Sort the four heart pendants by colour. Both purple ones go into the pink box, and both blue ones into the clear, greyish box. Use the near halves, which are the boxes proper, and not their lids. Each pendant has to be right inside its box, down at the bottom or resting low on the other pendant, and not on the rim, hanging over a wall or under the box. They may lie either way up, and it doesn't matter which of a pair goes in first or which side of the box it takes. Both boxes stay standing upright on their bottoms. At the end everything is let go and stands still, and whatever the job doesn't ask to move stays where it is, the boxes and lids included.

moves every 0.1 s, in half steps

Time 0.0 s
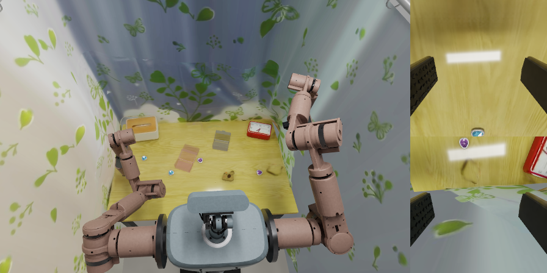C557 R605744401502600500500500600082e572654340 L399804386499600504494496600082e426771343

R494518496500498500471
R490534496500498498470
R478560491500496500489
R473580487500494500500e488502495
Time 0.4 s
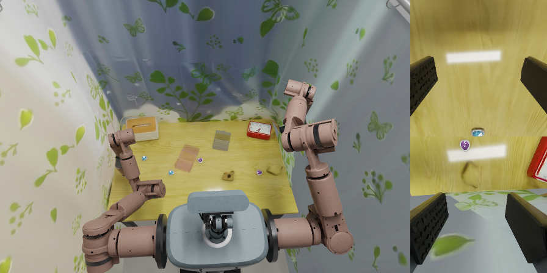C557 R602754400501600500498500600054e569656340 L399804386499600504494496600082e426771343

R467602480500492500500e488504499
R459618478500490500500
R457624476500492500500
R459624476500492500500e489528522
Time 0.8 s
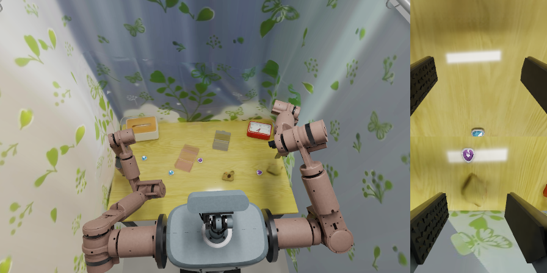C557 R593778395500600501493499600053e565660342 L399804386499600504494496600082e426771343

R461624476498492500500e501528528
R459624476498490500500
R463614478500492500500
R467604480500494500500e502542536
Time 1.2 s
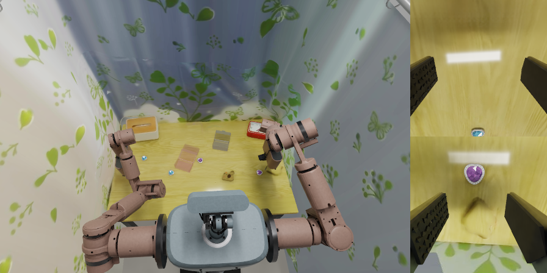C557 R585803391500600500488499599053e563668348 L399804386499600504494496600082e426771343

R477582485e515532533
R482562489500494500500
R492538498
R500522500
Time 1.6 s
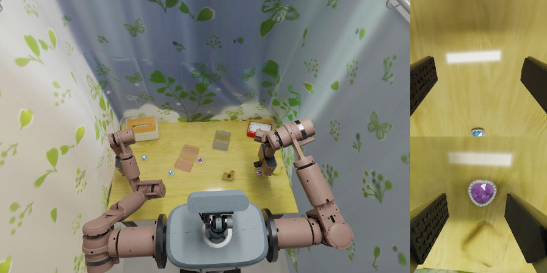C557 R582815388500600500486500599053e565674353 L399804386499600504494496600082e426771343

R502510502e514502511
R500502504e514496507
R500500504
R502498504
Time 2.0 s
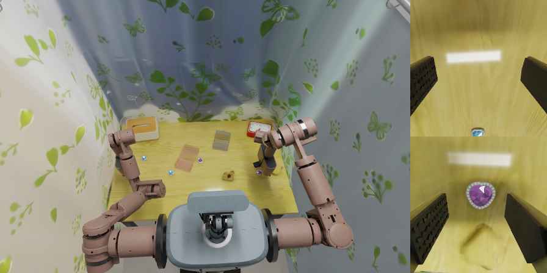C557 R582815388500600500486500599053e567674354 L399804386499600504494496600082e426771343

R502498504
R502500506
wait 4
R496514504
R494528508
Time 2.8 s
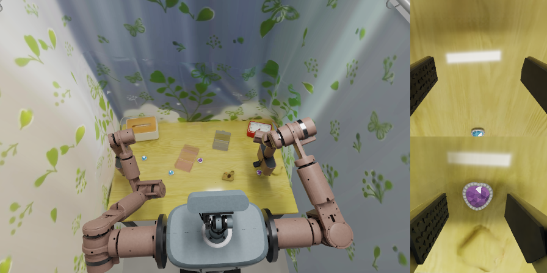C557 R581817389500600500485499599053e567675355 L399804386499600504494496600082e426771343

R496532502
R498528498
R500520498
R500512500
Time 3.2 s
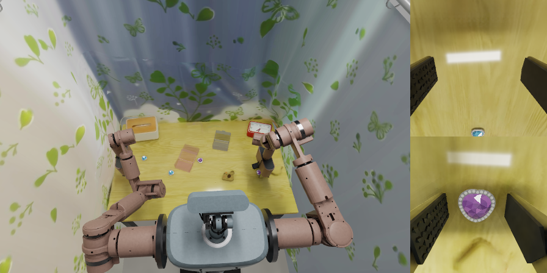C557 R581822389500600500485500599053e567679357 L399804386499600504494496600082e426771343

R500508500498500500474
R500504500498500500474e510500506
R500502500500500500490e512496505
R500500500500500500494
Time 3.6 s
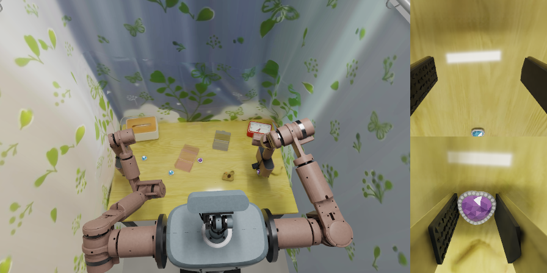C557 R581823390500600500485500599033e568679358 L399804386499600504494496600082e426771343

R500500500500500500495
R500500500500500500495
R490484500502498502505
R482468501502496504500
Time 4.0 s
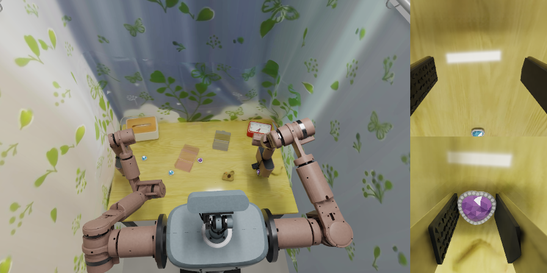C557 R580821389499600500484500599033e568677357 L399804386499600504494496600082e426771343

R452458508504488508500
R425454511507478512500
R397458511511472519500
R379462515513468523500
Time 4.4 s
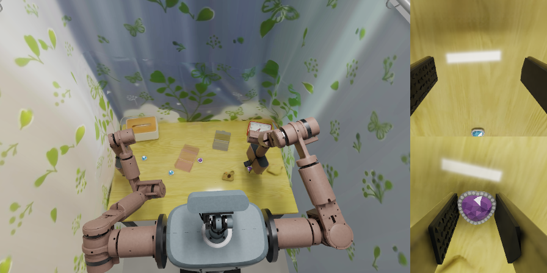C557 R559812391485599505464490593033e568670353 L399804386499600504494496600082e426771343

R371468514513466523500
R371472514511466523500
R369476514511466523500
R369480514513466523500
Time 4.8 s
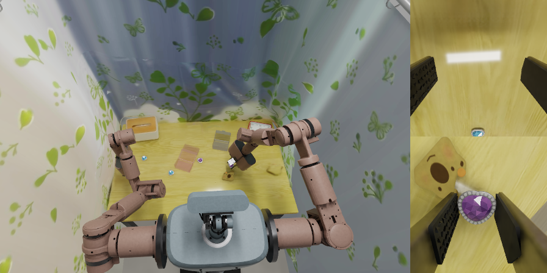C557 R534807395469595509446475581033e569668353 L399804386499600504494496600082e426771343

R369484512513466525500
R369486512511466525500
R369488512511466523500e485542517
R369490512511466523500e477550517
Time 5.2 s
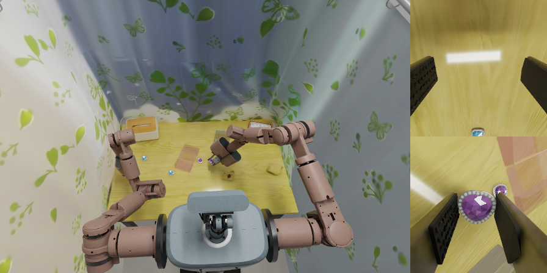C557 R503803399449586506432456558033e569677358 L399804386499600504494496600082e426771343

R367494510511466523500
R367496510511464523500
R380500507509468520500
R390504505509472520500
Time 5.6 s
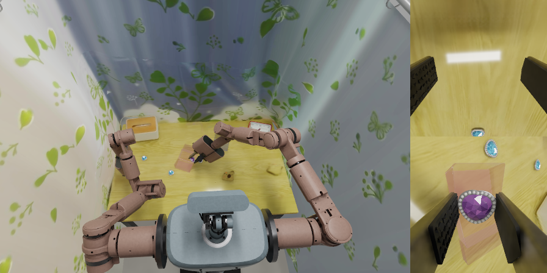C557 R480802401437578500428442538033e564689361 L399804386499600504494496600082e426771343

R416506504505478516500
R438506503504484510500e460564490
R462508500504488506500e465542486
R478508497502494502500
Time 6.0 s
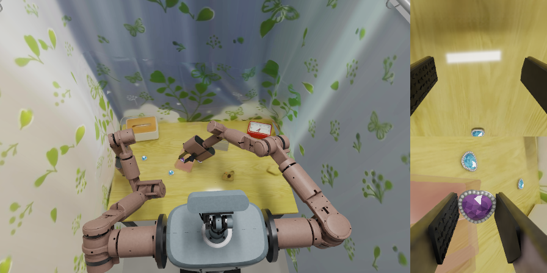C557 R468803401432573495429435528033e558701360 L399804386499600504494496600082e426771343

R492506498
hold
hold
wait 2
R498516498500498500500
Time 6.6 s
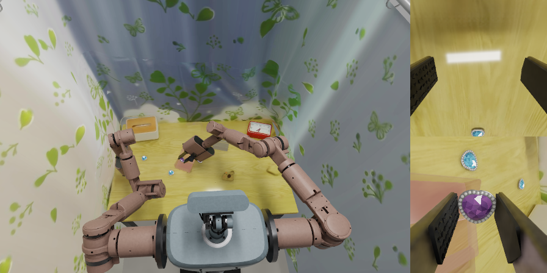C557 R468804402432573495429436527033e558703360 L399804386499600504494496600082e426771343

R494532496
R496544496
R498548498
R500540498
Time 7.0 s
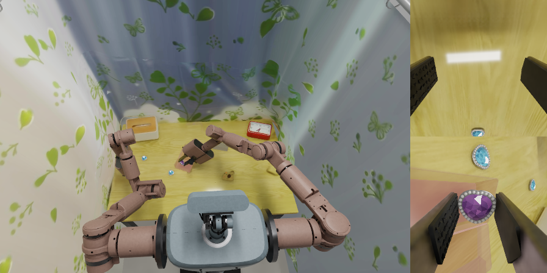C557 R467813401432573494428436527033e558711361 L399804386499600504494496600082e426771343

R500530498
R500518500500498500514
R500510500500498500509
hold
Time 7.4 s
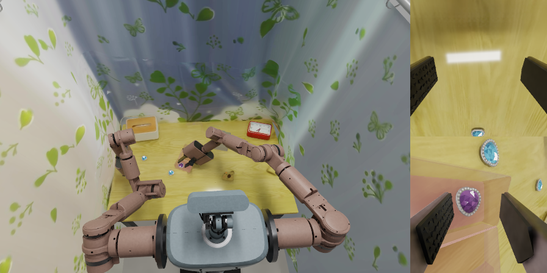C557 R467816401432573494428436526043e558714361 L399804386499600504494496600082e426771343

hold
hold
hold
R500482500 L507504516500508500470
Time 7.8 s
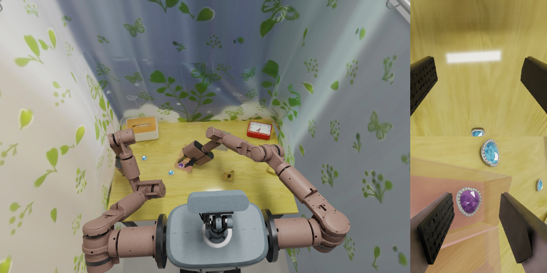C557 R467816401432573493428436526042e558713361 L399804387499600504495496600073e426771343

R500464500 L513510533498514500470
R518446497500500498500 L521516557496524500489
R538436492500500494500 L529522577496534500500
R575448483503500488510e519388489 L534528586496538500500
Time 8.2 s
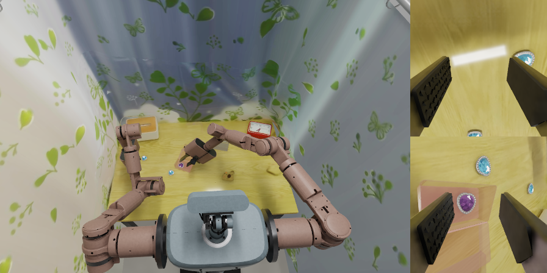C557 R473805397435575492426438526046e561699361 L404809400500600501516499599054e424767346

R605460477503502484510e525382483 L534530588496538500500e461468530
R619472477503504480500 L525528567498528500500e459476524
R619476475503500480500 L514528545498522500500
R619482473503500482500 L507520524498510500500
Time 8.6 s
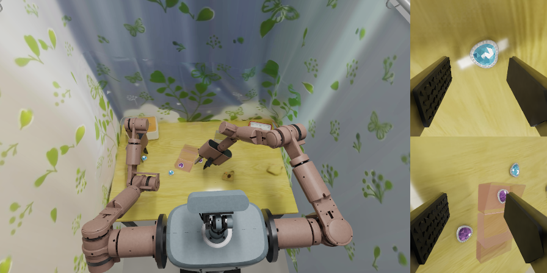C557 R497801391445584493418449525052e567679358 L409815412501600499534501594053e419763351

R619488471503502482500 L502514508
R619492471503502480500 L500508502e482508497
R619494471503500480500 Le478508497
R599498476503500484500
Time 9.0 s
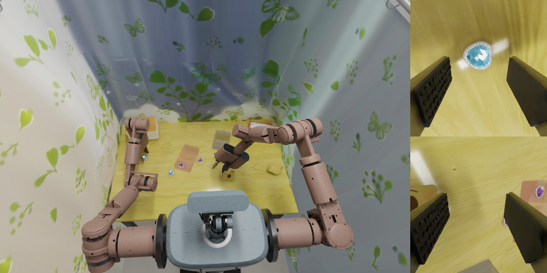C557 R523800384459591495411461525052e573666353 L410816414500600499535500594053e416762351

R583502480503502486500
R557506487500502492500
R534508494500500496500
R516506497 Le484504497
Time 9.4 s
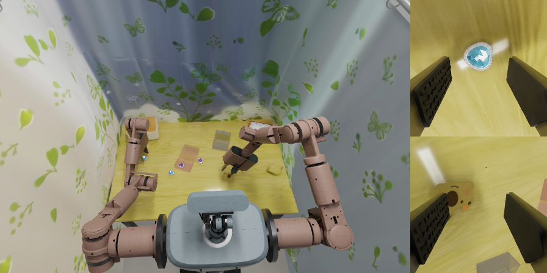C557 R532801382462593496410464525052e575663352 L410816414501600499534500594053e416763351

R504502500 Le484504497
hold
hold
hold
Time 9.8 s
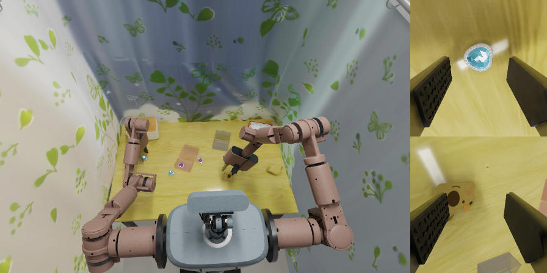C557 R532801382462593496410465525052e575663352 L409816414500600499535500594053e414763351

hold
hold
hold
hold
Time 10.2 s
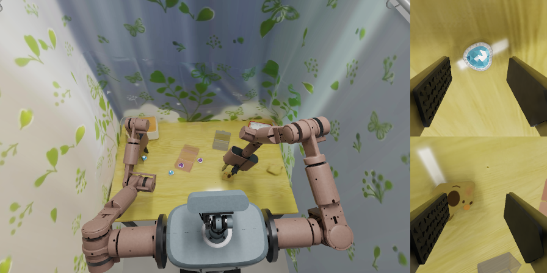C557 R532801382463593496410465525052e575663352 L410816414500600499535500594053e414763351

hold
L496514500
L492528502
L494528502
L498526500
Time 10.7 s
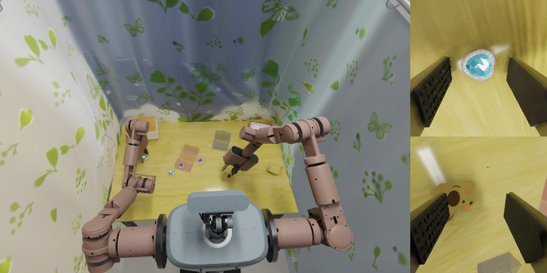C557 R532801382463593496410465525052e575663352 L409821414500600500534500594053e413764350

L500518498e484510493
L500512498e482508495
L496506500500502500474
L498502500500502500474
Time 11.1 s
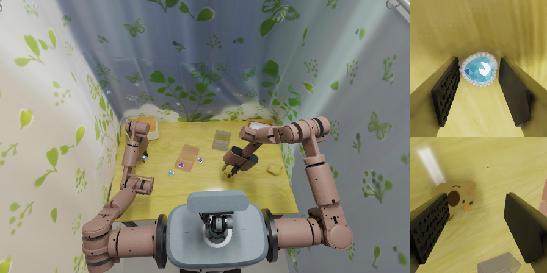C557 R532801382463593496410465525052e575663352 L408823414501600500535500594035e411765349

L500502500500500500490
L500500500500500500494
L500500500500500500494
L500502500500500500495
L510484502502504500505
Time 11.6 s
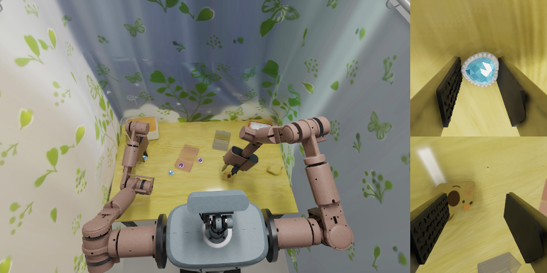C557 R532801382463593496410465525052e575663352 L409822414500600500535500594033e411765349

L520466503504506500500
L552458510508516496500
L579456518512524495500
L609460523516532493500
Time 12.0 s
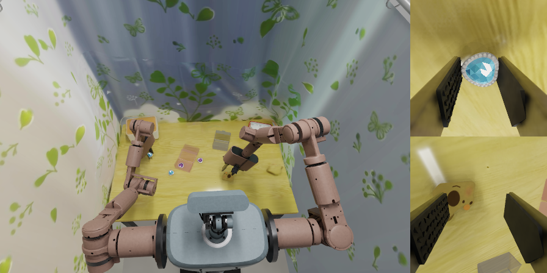C557 R532801382463593496410465525052e575663352 L421814416503600506548493588033e416765350

L629464526520540491500e528502499
L639468526520542491500e522502499
L637476524520542493500
L637480526520542493500
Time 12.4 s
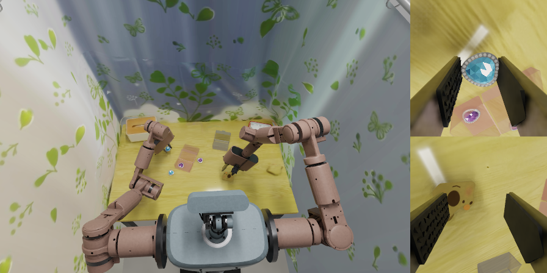C557 R532801382463593496410465525052e575663352 L453807423515597521574475563033e423765350

L639482526520542491500
L639484524520542491500e510488508
L639486524520542491500e501482514
L635490524520542493500
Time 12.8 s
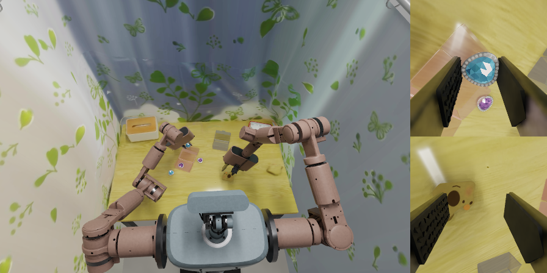C557 R532801382463593496410465525052e575663352 L479806428527592527586464536033e427762351

L635488526520540491500
L639490526520542491500e523464519
L639492524520542491500e523454523
L623494524518538493500
